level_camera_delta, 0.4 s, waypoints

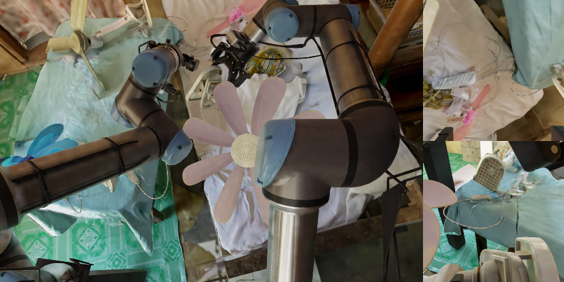R -38 808 542, -65 66 -37, -50 0 87, 77. L -150 729 596, 4 71 71, -91 -27 32, 87. Camera 1030, -6 92 38, 100 6 0

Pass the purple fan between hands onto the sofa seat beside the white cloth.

R496603461504441501459 L535513454560537517501
